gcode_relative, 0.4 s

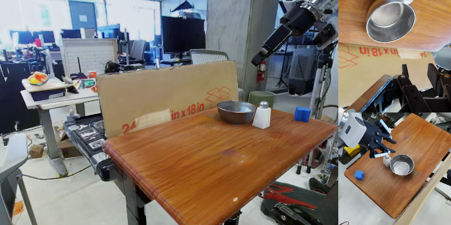R 597 -140 190, 39 56 -73, -52 79 32, 35. Camera 265 417 245, 76 -56 -34, -59 -81 0

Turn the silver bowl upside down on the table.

G91 G1 X30.7 Y-7.5 Z-33.8 A3.2 B-6.3 C3.4 S35.1
